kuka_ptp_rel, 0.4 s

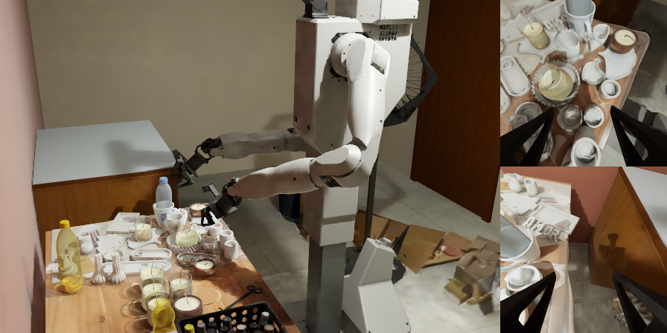R joints 7 -9 -1 97 0 -41 1, 584 -303 131, 75 -9 -65, 1 -99 15, 89. L joints 35 46 -75 -95 44 28 8, 514 64 106, 33 -56 -76, -85 -52 1, 89. Torso joints -100. Base. Camera 915 1785 958, -29 -89 -34, -95 30 0

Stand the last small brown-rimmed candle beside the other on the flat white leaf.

R: GRIP(89.1)
L: PTP_REL {A1 2.27, A2 4.56, A3 -1.06, A4 2.59, A5 -2.64, A6 -5.30, A7 8.85}
L: GRIP(90.0)
